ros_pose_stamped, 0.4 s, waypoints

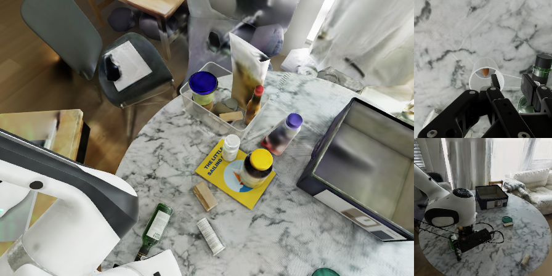R 440 -257 73, 1 4 -100, -92 40 1, 33. Camera 561 -215 661, 4 45 -89, 100 -7 0
pose: {position: {x: 0.4397, y: -0.2573, z: 0.0735}, orientation: {x: -0.548, y: 0.836, z: 0.015, w: 0.017}}
gripper: {position: 0.0333}

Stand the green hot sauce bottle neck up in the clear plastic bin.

pose: {position: {x: 0.3816, y: -0.2468, z: 0.0741}, orientation: {x: -0.523, y: 0.851, z: 0.025, w: 0.043}}
gripper: {position: 0.0423}
